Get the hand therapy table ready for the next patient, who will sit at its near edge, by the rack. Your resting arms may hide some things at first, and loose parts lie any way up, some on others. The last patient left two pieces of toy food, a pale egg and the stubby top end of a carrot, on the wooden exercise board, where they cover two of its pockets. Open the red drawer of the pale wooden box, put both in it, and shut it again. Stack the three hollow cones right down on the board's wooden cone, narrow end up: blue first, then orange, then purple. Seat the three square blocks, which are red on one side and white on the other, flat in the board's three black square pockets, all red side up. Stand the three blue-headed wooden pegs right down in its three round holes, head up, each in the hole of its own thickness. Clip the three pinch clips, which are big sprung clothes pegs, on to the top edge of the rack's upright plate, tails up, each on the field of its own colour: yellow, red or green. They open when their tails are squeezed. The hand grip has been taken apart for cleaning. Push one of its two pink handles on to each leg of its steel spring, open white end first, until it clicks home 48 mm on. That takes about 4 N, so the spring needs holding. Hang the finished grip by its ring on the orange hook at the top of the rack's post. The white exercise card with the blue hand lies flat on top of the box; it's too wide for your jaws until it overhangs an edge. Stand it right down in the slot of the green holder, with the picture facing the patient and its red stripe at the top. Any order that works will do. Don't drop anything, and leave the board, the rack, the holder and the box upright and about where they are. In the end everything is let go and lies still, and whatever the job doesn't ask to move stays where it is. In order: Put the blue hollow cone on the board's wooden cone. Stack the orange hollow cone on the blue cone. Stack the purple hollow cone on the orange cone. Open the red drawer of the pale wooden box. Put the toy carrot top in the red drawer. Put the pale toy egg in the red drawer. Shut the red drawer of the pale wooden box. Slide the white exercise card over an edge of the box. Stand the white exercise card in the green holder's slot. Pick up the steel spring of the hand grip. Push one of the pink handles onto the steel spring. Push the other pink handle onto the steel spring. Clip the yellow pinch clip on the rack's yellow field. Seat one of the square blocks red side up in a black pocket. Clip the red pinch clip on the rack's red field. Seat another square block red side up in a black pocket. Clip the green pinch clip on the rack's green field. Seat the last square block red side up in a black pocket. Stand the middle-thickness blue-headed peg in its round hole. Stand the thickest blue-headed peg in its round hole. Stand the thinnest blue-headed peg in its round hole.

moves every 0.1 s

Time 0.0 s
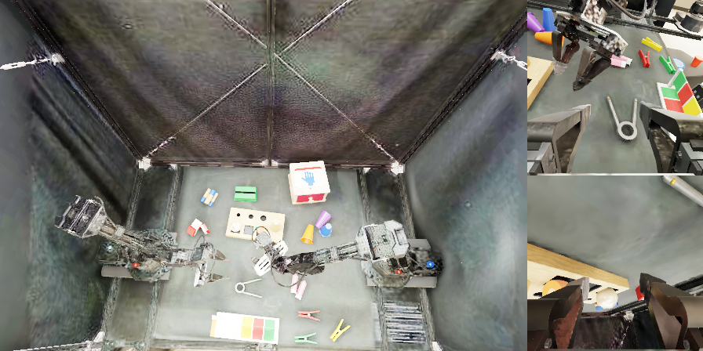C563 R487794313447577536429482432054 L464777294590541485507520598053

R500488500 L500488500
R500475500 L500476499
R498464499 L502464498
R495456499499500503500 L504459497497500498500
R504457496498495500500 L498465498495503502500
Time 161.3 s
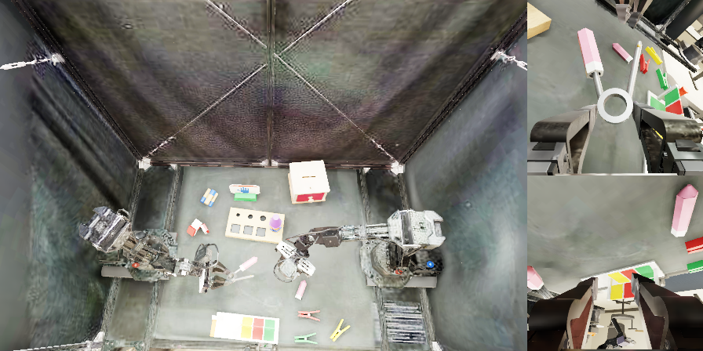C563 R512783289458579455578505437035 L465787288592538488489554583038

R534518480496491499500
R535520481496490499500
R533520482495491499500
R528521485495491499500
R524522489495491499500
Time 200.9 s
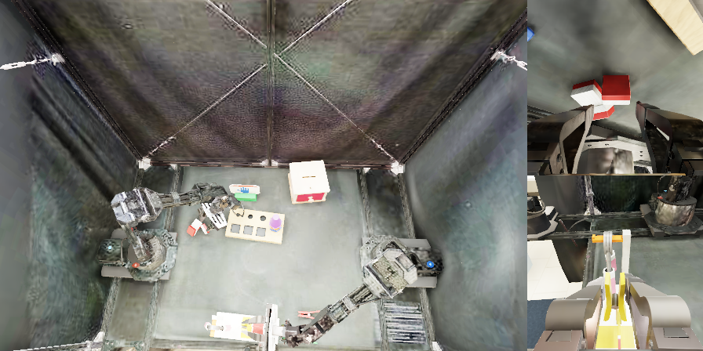C563 R476770248407536509510502599019 L432797341461588474446501584045

R501499503
R501498504
R501497503
R501498504
R501495503
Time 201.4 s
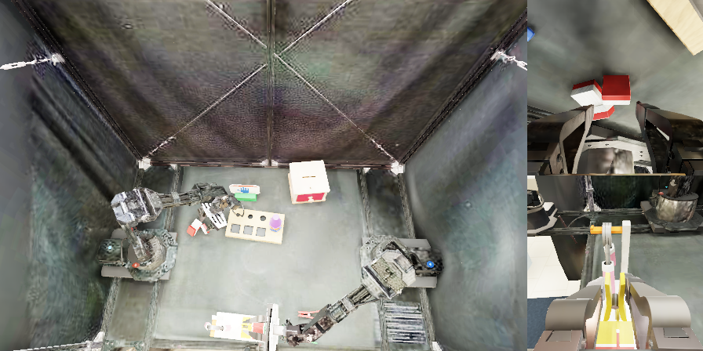C563 R476773249407536509510502600019 L432797341461588474446501584045

R501493502
R499490503
R499490502
R500491501
R500490502
R500491501
R499492502
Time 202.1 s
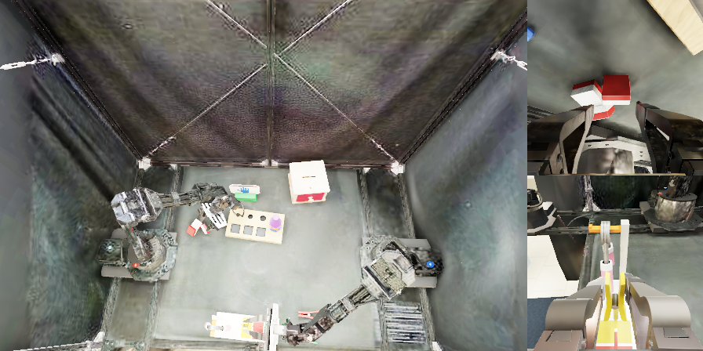C563 R477774249407535509510501599019 L432797341461588474446501584045

R499492501
R500493500
R499495501
R499498501
hold
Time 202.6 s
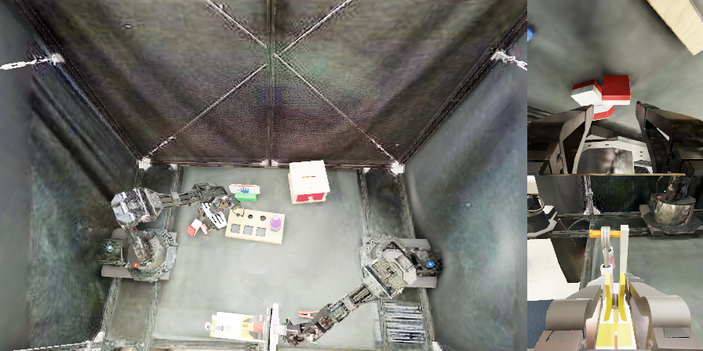C563 R477772249407534509510502599019 L432797341461588474446501584045

hold
R500503501
R500506501
R500507500
R500510500
R500513500
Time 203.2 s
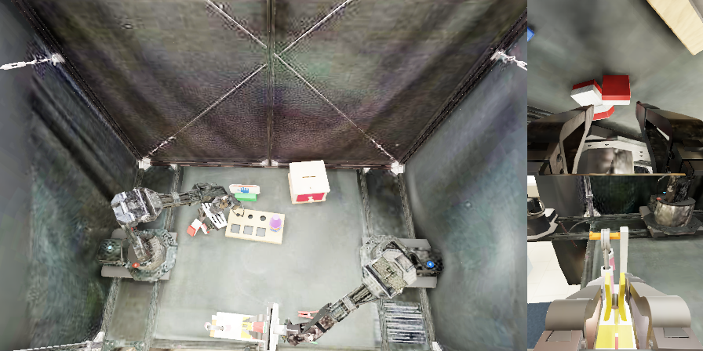C563 R476772249406533509510503599019 L432797341461588474446501584045

R500516500
R500517500
R500518500502500498490
R501517500502500498490
R500516500
